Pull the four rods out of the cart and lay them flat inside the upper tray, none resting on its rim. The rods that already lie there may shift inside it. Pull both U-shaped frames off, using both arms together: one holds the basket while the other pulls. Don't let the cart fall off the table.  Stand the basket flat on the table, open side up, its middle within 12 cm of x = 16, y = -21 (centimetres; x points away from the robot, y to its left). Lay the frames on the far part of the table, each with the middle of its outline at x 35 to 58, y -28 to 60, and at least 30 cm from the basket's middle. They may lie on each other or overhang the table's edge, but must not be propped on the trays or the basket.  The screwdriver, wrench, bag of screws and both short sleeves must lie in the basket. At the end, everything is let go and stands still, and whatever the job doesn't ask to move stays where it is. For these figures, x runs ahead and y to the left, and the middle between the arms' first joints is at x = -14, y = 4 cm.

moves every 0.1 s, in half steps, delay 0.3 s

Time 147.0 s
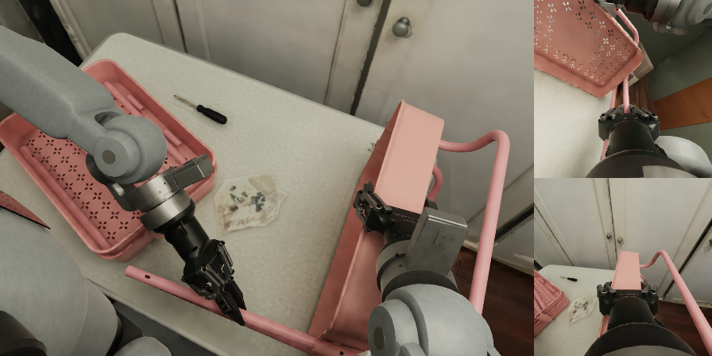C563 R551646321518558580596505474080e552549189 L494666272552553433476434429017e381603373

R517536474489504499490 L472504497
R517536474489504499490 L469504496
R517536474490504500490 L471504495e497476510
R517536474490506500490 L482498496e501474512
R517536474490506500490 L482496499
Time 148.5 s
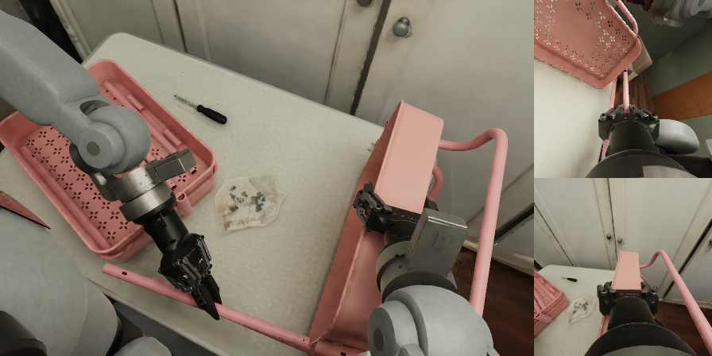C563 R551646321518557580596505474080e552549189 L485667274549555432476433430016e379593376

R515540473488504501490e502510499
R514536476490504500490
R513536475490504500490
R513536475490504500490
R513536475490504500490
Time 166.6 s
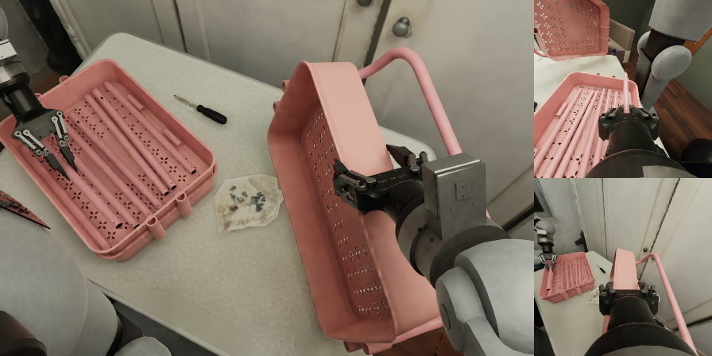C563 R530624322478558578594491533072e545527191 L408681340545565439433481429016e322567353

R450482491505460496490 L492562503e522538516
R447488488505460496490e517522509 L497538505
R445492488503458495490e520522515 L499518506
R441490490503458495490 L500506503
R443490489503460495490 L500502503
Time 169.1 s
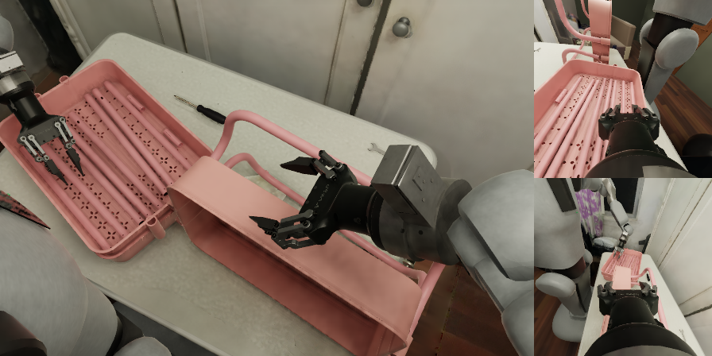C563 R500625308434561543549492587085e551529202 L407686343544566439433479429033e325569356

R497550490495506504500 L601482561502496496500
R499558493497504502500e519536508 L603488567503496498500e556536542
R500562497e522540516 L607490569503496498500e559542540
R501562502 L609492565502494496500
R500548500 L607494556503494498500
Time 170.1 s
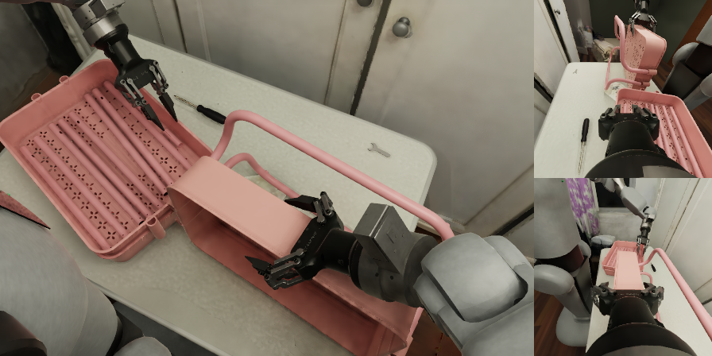C563 R499647304433561543554500584101e557539206 L457674367550565444436485425033e351579372

L612506501502496499500
L608510489500496497500
L603520473
L596530463502496499500
L587538449e557552486
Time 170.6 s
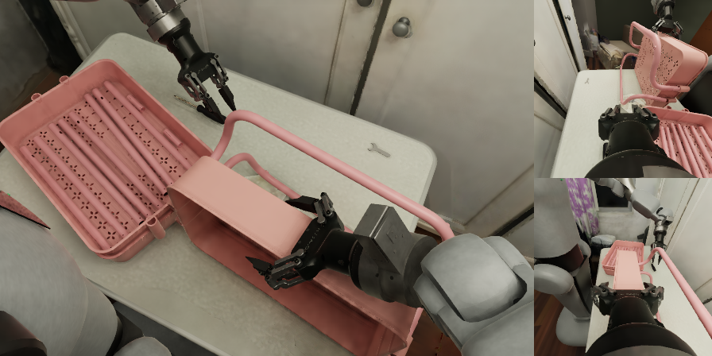C563 R499647304434561543555500584101e557539207 L486673370553565446437487423033e372587377

L580542440e555558480
L575552431499498498500
L570560427500496497500
L561566422
L557568420
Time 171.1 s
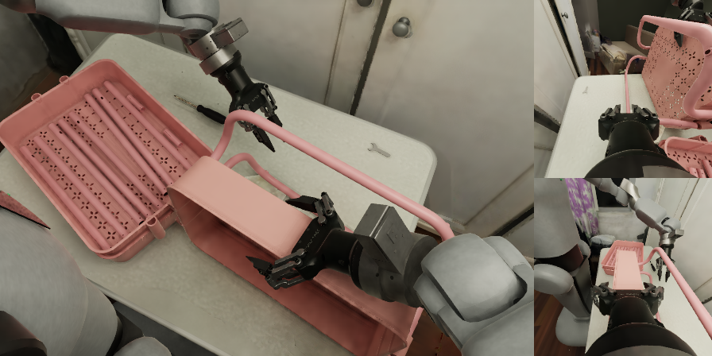C563 R499647304434561544555500584101e557539207 L510682357555565447439488422033e389598375

L541552442
L524538463501498502500e521534476
L511520491e505522486
L505504493
L502498503
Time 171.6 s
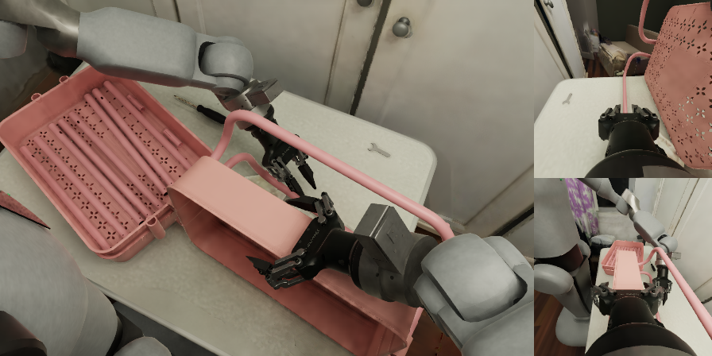C563 R499647304434561544555500584101e557539207 L525697339556565448440489421033e401608369

hold
hold
R500500500500500500460 L508508497
R500500500500500500460 L514516489
R500502500500500500460 L527530473
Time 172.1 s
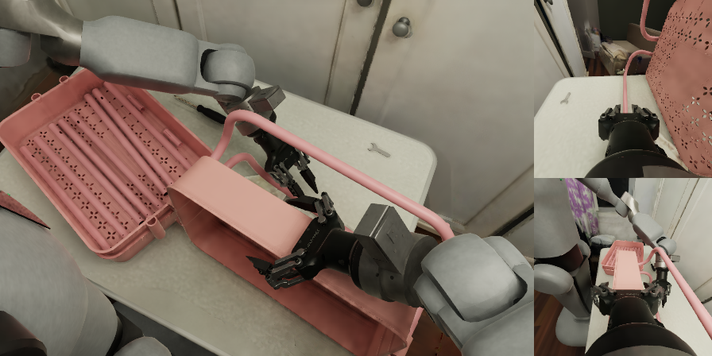C563 R499647304434561544555500584101e557539207 L526698338556565449440489420033e403611366

R502504499499500498460 L534544466
R503506498499500498460 L531544468
R503506498500500500460 L524538479
R505508496 L515526490
R505508496 L507516492
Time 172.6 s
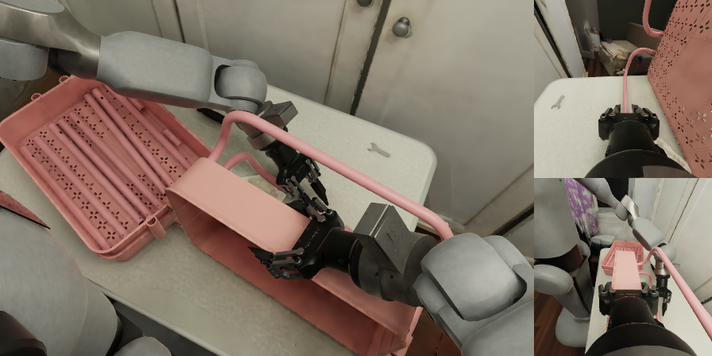C563 R499647304434561544555500584075e558539207 L533705332557564449440489421033e409614363

R506508495 L502510499
R506508495 L500506497
R506508495 L498502497
R506508495
R506508495 L498502497
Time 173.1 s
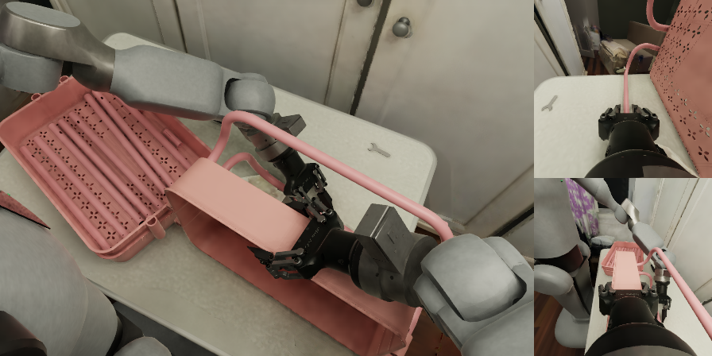C563 R499647304433560544555499584075e558539207 L535708330557565449441489420033e413616360

R506508495
R506508495
R506508495
R506508495
R506508495 L501502502500502500467
R506508495 L502506503500502500467
R506508495 L502504503500500500479
R506510495 L501502502500500500485
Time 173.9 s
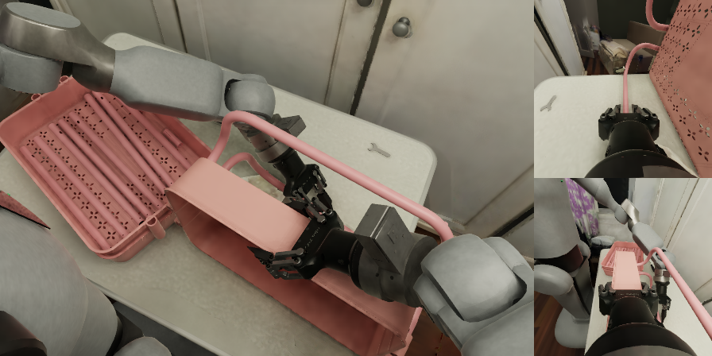C563 R499647304433560544555499584075e558539207 L535709330556565449440489421022e414616359

R504510492500502497490 L499500508500496500485
R500510487 L498500514500492500485
R499512486502502496490 L496498521500490500490
R498512484503502495490 L496498521500490500490
R499514483 L494500522501490502490
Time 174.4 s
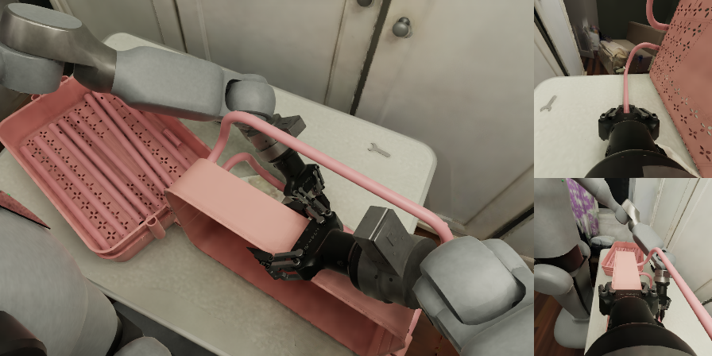C563 R499647304433560545555498584075e557539206 L535709331557565449441489420017e414616359

R500500500500500500490 L500500500500500500490
R500500500 L500500500500500500490
hold
hold
hold
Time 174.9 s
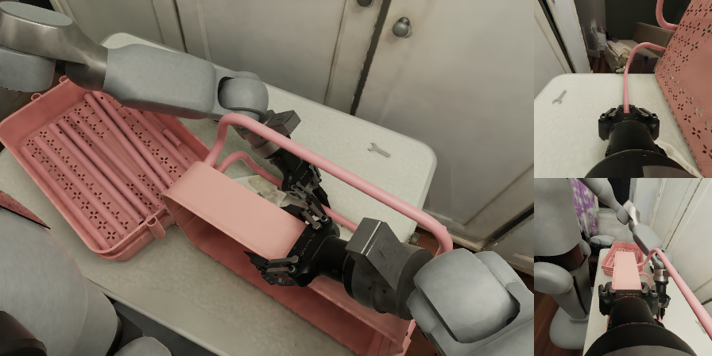C563 R498646303434559547555495583075e556540202 L535709334560565453446490417017e410616360

hold
L505494509
L511490517
L525480539503498498490
L537470550505498496490
L545468567509496493490
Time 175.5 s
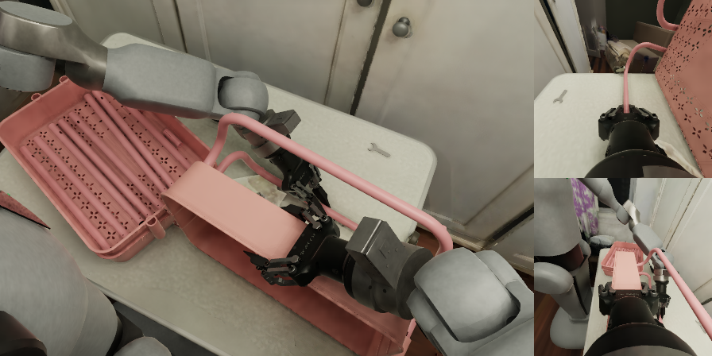C563 R498646303435560547555495583075e556540202 L535709336560565454446490416016e411616361

L549474579515494490490
L548482587520492490490
L550482590521490488490
L546482588521490488490e523498490
L543482588523492487490e524500489
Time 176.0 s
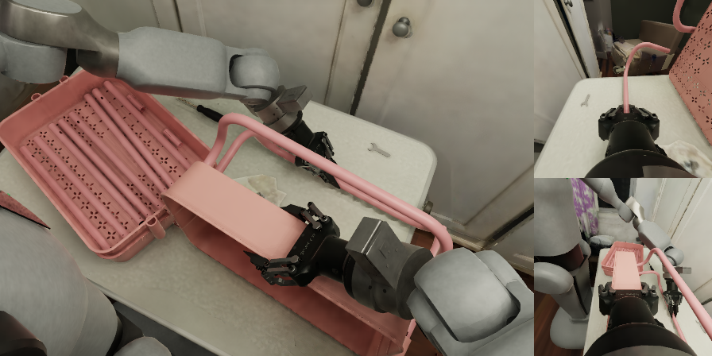C563 R498646303434560547555495583075e556540202 L545703353565566464450502414016e417612361

L530484583520490487490
L513488581520490487490
L490488581521492488490
L473492579521492488490
L467502564519494488490
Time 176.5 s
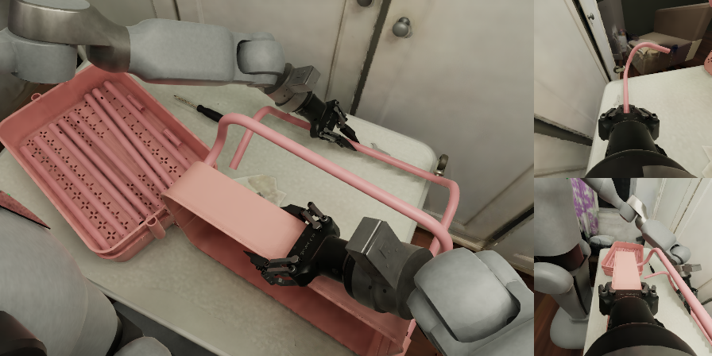C563 R498646303434560547555495583075e556540202 L553700375575564483459525412016e419611360

L466510547515496490490
L483526534509498495490
L501536524
L509534511
L501528512
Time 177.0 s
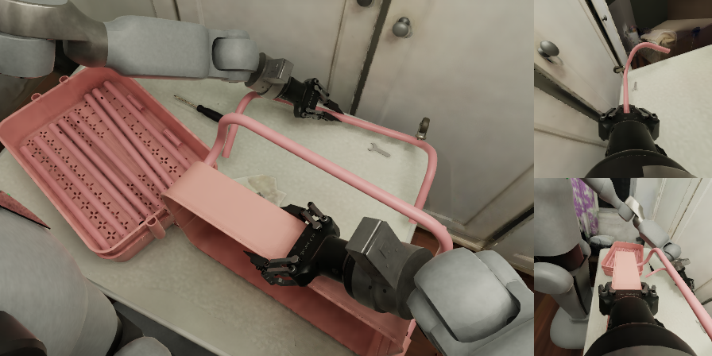C563 R498646303434560547555495583075e556540202 L545702392580560497467540415016e412612363

L497516510
L501504502
L503498498
L506496495
L506496495
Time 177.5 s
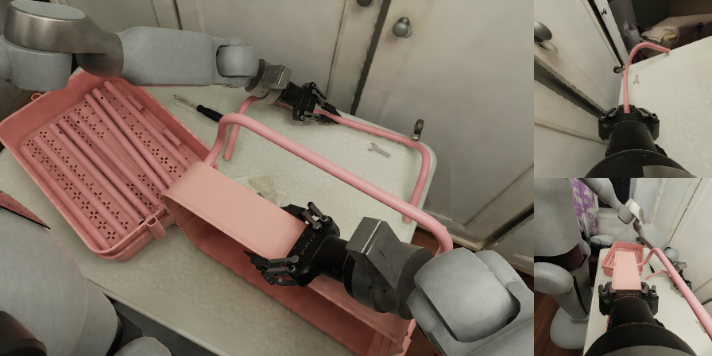C563 R498646303434560547555495583075e556540202 L545709395580560498467541415016e417614359

L505496496
hold
hold
hold
hold
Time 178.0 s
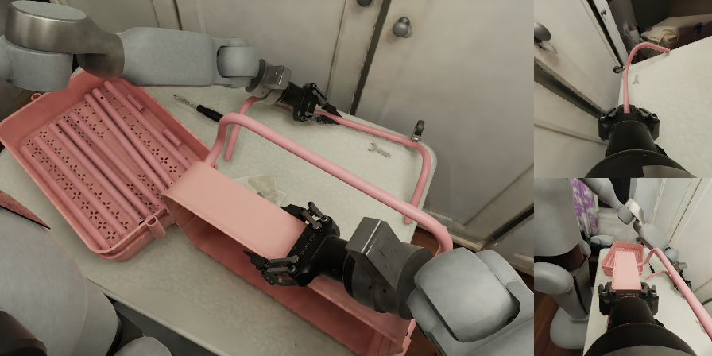C563 R498646303434560547555495583075e556540202 L546708395580559497467541415016e418614359

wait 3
L498500501502500499521
L498500501502500499521
L498502501500498500517
L497504500500498500505
L497504500
hold
hold
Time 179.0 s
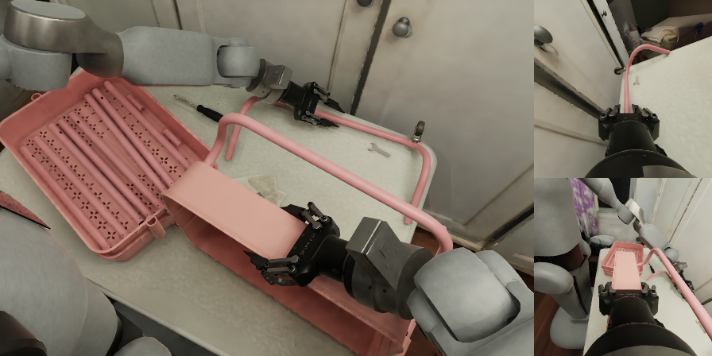C563 R498646303434560547555495583075e556540202 L546708395581559498467542415036e417614359

L491488502
L480478500
L465448492
L461422480502504499500
L469400458502506496500
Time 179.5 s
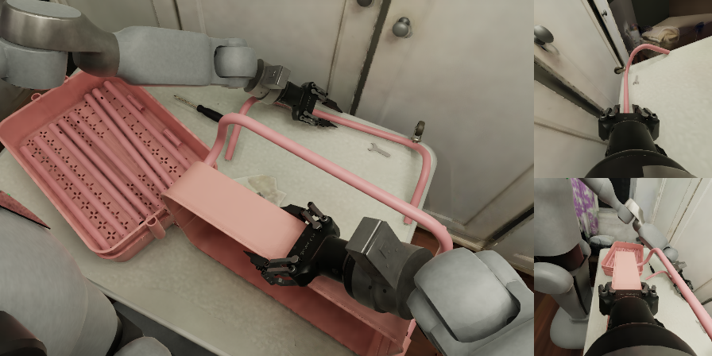C563 R498646303434560547555495583075e556540202 L544707395581559498468542415036e413614361

L477392439503508495500
L484386421505508493500
L483382420506508495500e426480512
L485380413506510495500e434484506
L485380416506508495500
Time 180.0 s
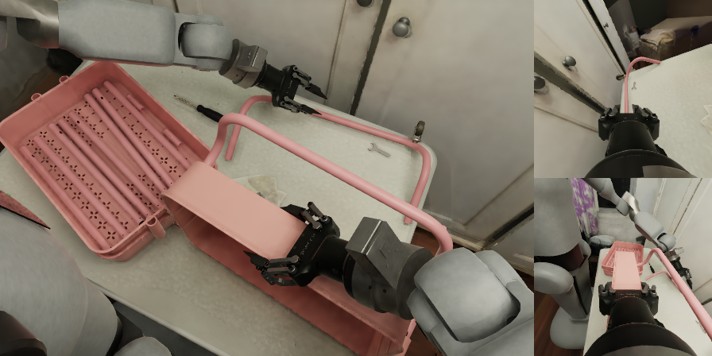C563 R498646303434560547555495583075e556540202 L533688390581559500467544416036e391607370

L481384418506508495500
L481380421508508494500
L480382422508508497500
L480382419508508497500e472482504
L480380422506508495500e477484503
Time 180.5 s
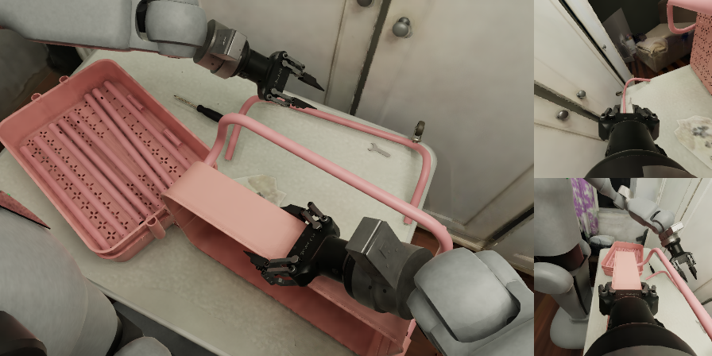C563 R498646303434560547555495583075e556540202 L527660373582558500464550421036e376600373

L477386422506506495500
L475390426509506495500
L475392423509508495500
L473418420508508497500
L471446418508506497500
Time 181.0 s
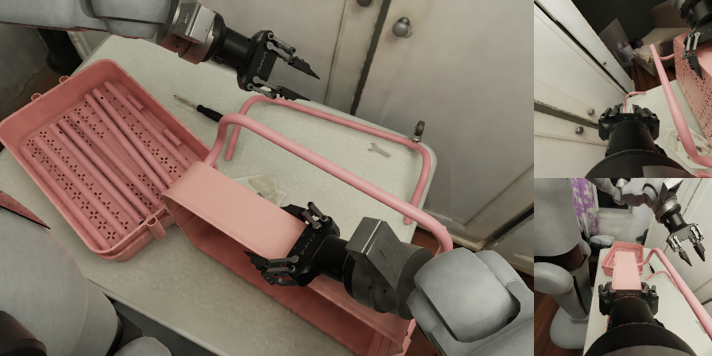C563 R498646303434560547555495583075e556540202 L520632356583556500462556426036e370592375

L465490416510506500500
L463514414510508500500
L479544418506508501500
L497560428504506499500e559492510
L526564452e577500508
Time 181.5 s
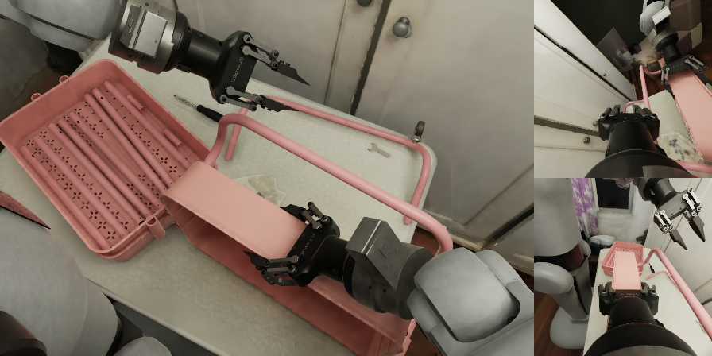C563 R498646303434560547555495583075e556540202 L514618337585553500461562432036e371573380

L545558470
L548542496
L537532502
L524514504e534480501
L508506501e520476502
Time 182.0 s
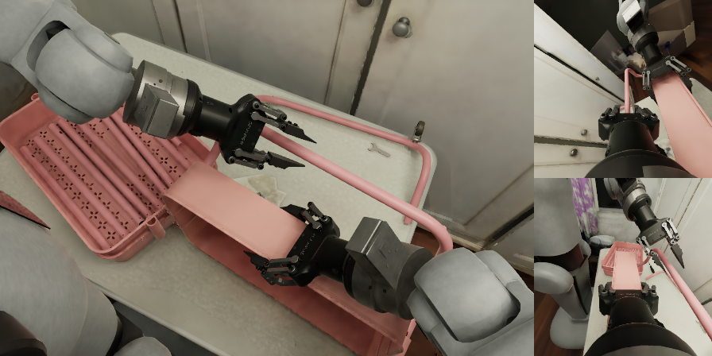C563 R498646303434560547555495583075e556540202 L518631324585553499459564435036e385572382

hold
hold
hold
hold
hold
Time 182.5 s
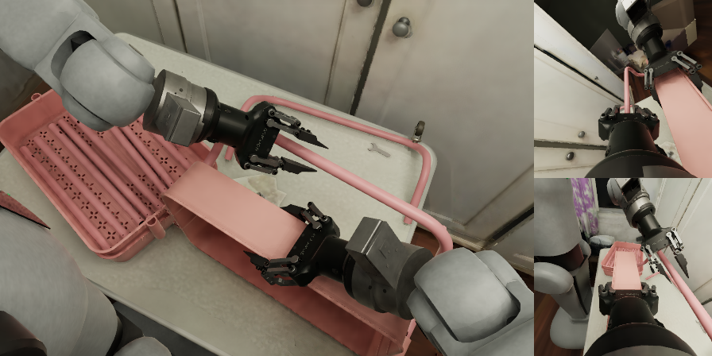C563 R498646303434560547555495583075e556540202 L522634324585553499459564435036e391570382

hold
L499500498503500500464
L496500495503500500464
L496500495500500500476e508478501
L500496500500500500484e506478501
L504494505500500500484
L507492509500500500484
L511488514e510456500
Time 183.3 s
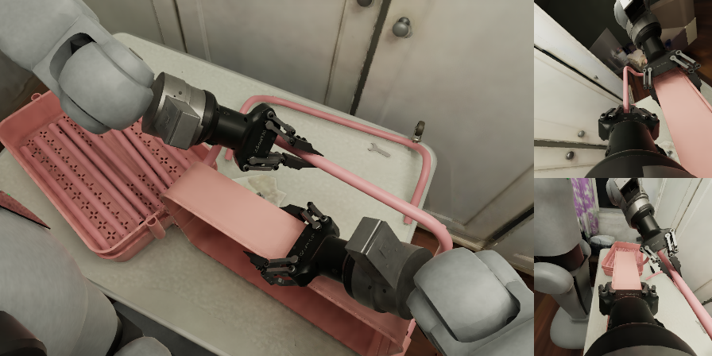C563 R498646303434559546555495584075e556540202 L522635324584554499459564435017e392568382

L513486520e514444499
L514484522
L515484526503498495490
L518486529e508464497
L514494522e512458496
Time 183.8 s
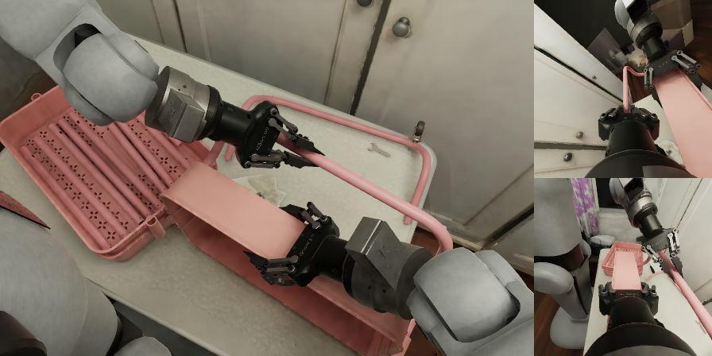C563 R497646303434560546555495584074e556540202 L522634324583555498457562435017e395560382

L511494514
L508496514
L510496513e509474495
L512496519e512468496
L511496517
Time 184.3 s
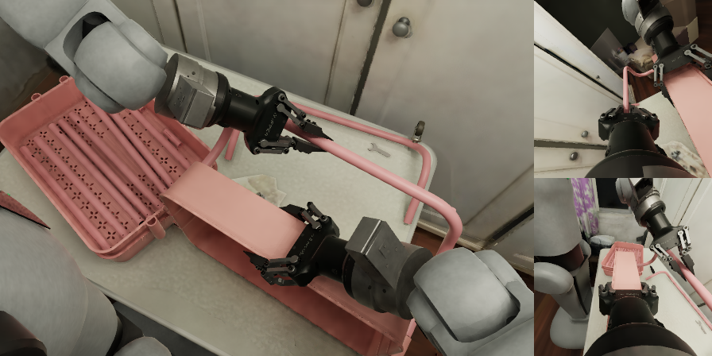C563 R497646303434560546555495584074e556540202 L525633329584554499459564435017e396555381

L510498515
L511496514
L512496519e508480497
L511496517e509478495
L511496517
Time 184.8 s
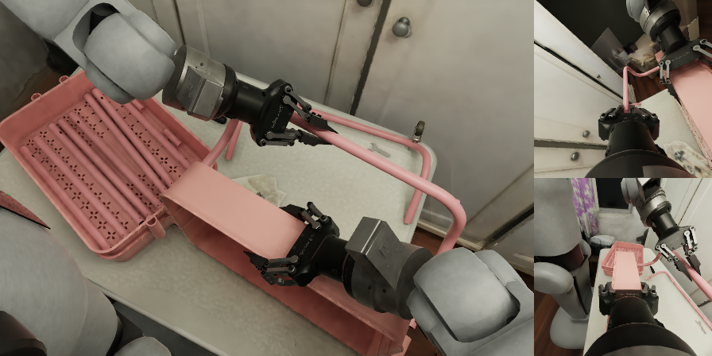C563 R497646303434560546555495584074e556540202 L528633333584554499459564435017e397551380

L511496517
L511496514
L506496508
L504498502
hold
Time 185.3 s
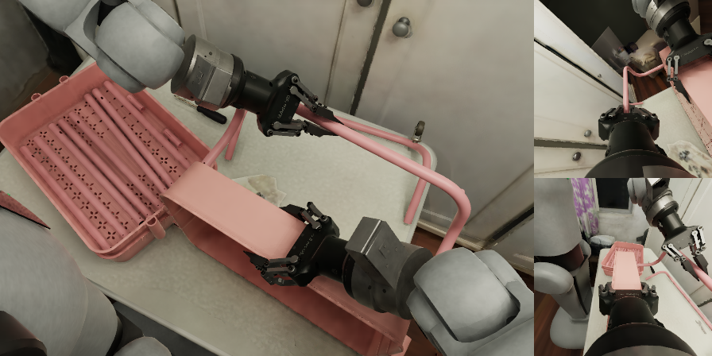C563 R497646303434560546555495584074e556540202 L530632336584554499459564435017e398548380

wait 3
L510496515
L520496532
L511494565500498500490
L495496585498496501490
L461496602497492502490
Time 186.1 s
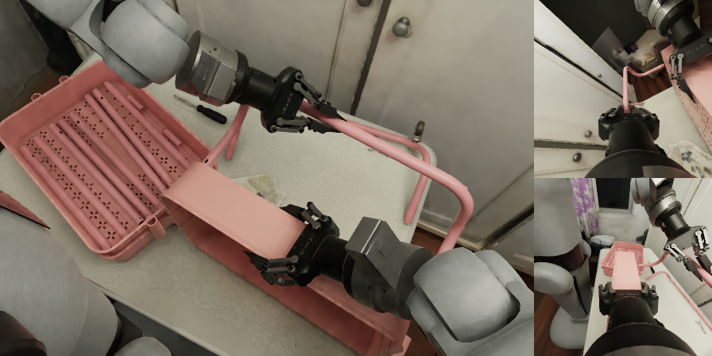C563 R497646303434560546555495584074e556540202 L531632338584554498458564435017e397547380

L434498597494494502490e396512503
L420500596492494503490e383522500
L421500590492494503490
L425494592494494502490
L422496594494492502490
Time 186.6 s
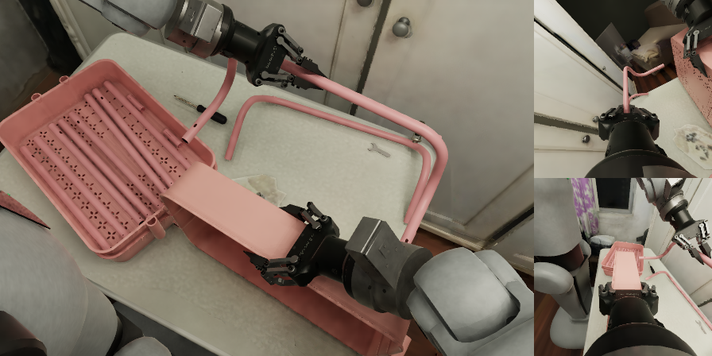C563 R497646303434560546555495584074e556540202 L520632362583556498459560431017e379547380

R503494498502504499490 L420498596492492503490e410528479
R508486497502506499490 L420500596492494503490e416534477
R516468498501514502490 L422496599494492502490
R523452500501522504490 L422496599494492502490
R531450501501528507490 L421496597494492502490
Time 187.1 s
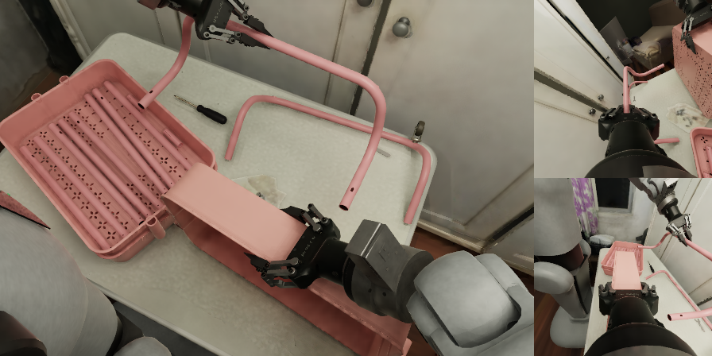C563 R499646301436560547556495582074e554538199 L500632384581558498460554426017e356551375

R539458498499530508490 L419498601495492504490e453526479
R548466496499534511490 L418498600494492505490e461528482
R551472493497538512490 L421496600492492503490
R554476491495540514490 L421496600494492502490
R555478490497542515490 L419496601494492502490
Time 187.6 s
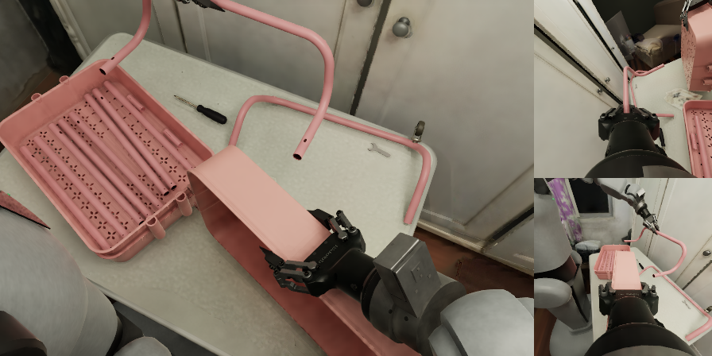C563 R506638300444558560574501568074e547529194 L481632405579561498461548422017e344555370

R559480487497542515490 L420504599494492502490
R556480484495540514490 L423514593494490502490e502524503
R555482482497538515490 L432534581492492503490e509530508
R554484481498538517490 L440542575492492503490
R554492478499536518490 L448558566492492503490
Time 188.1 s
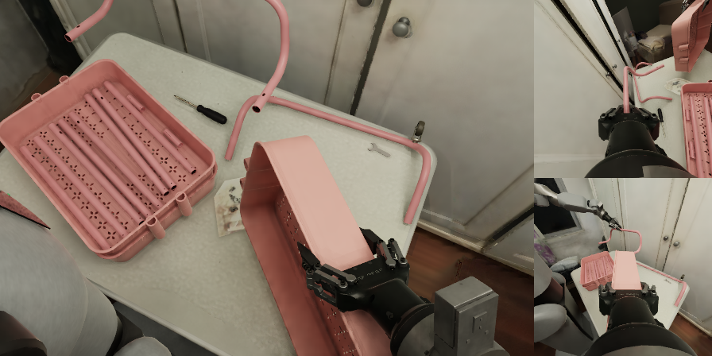C563 R521633297463555575592515535074e539517193 L462633427578563497463542417017e341558369

R554496478500534520490 L453568557494492502490
R556506477502534522490e497514480 L459592545494492505490
R554512475504532522490e503524475 L464604538492492506490
R550520476507528525490 L474608528494494505490e545562515
R550526476507526528490 L475608527495494504490e544570511
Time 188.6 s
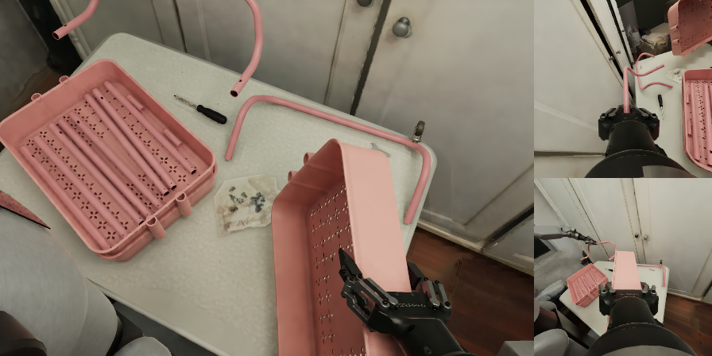C563 R536633290481552584594535499074e536514191 L448650444576565497467535413017e349566373

R549536475508526529490 L482600522496494501490
R546544474511524530490 L485594520496494501490
R540556474513522533490 L487588515
R539562475516520533490 L488584514
R535572473516518533490 L491578507
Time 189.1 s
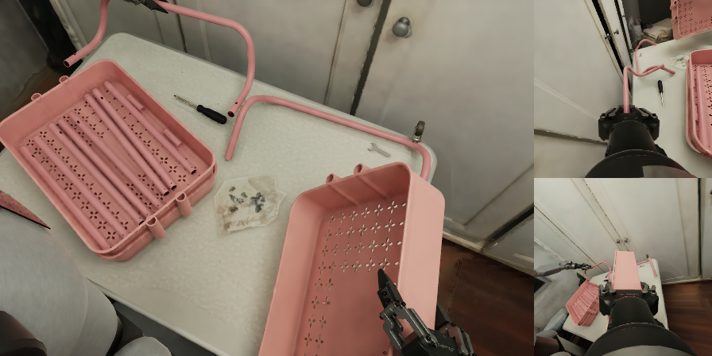C563 R546640283488543589580557483074e540524187 L444674447574567496468530410017e360579376

R532578473517518535490 L488576504
R527582473517518535490 L478582484e535568480
R524586476517518535490 L476576479e517556479
R521588476517518535490 L476560476
R519590475517518535490 L480556468
